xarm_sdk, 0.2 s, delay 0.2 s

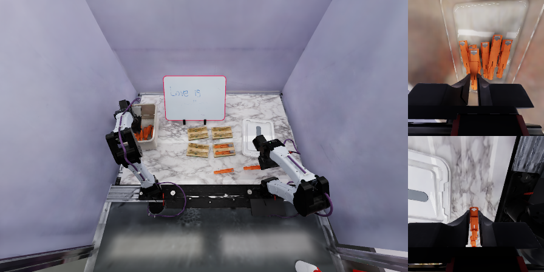R 134 -306 70, 2 -43 -90, -100 -8 1, 22. L 369 461 83, 34 14 -93, 6 -99 -13, 18. Camera -169 40 957, 49 0 -87, -1 -100 0
right.set_servo_cartesian([133.5, -305.8, 69.8, 179.2, -25.7, -85.2])
right.set_gripper_position(212)
left.set_servo_cartesian([368.7, 461.2, 82.8, -172.3, -20.4, 0.5])
left.set_gripper_position(178)

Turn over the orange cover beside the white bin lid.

right.set_servo_cartesian([133.2, -305.9, 69.8, 179.2, -25.7, -85.2])
right.set_gripper_position(0)
left.set_servo_cartesian([386.2, 476.5, 68.2, -169.9, -24.2, -0.3])
left.set_gripper_position(0)
